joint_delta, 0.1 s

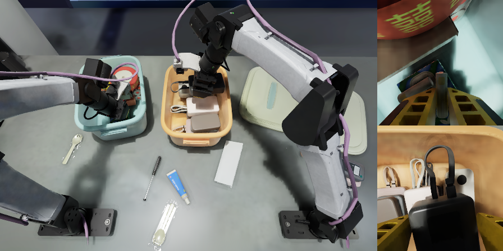R joints 36 138 139 -73 -10 -52, 411 0 148, 14 32 -94, 99 -3 14, 75. L joints -9 100 56 -27 3 8, 359 275 45, 33 -11 -94, -30 -95 0, 13. Camera -8 23 608, 49 1 -87, 1 -100 0

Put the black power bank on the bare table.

R501470507500505512459 L500500500500500500487
